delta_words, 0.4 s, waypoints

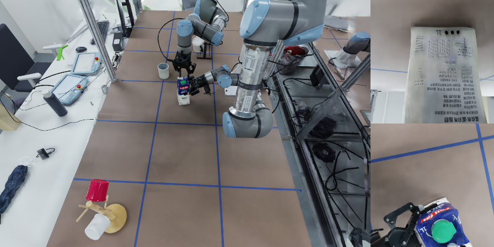R -3 786 930, 0 100 0, -96 0 26, 48. L -16 911 933, -91 37 -18, 21 3 -98, 82. Camera 1028, 0 81 58, 100 0 0

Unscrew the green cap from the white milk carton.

R left 8 down 30 near 13 tipaway 0 open 1 L close 1
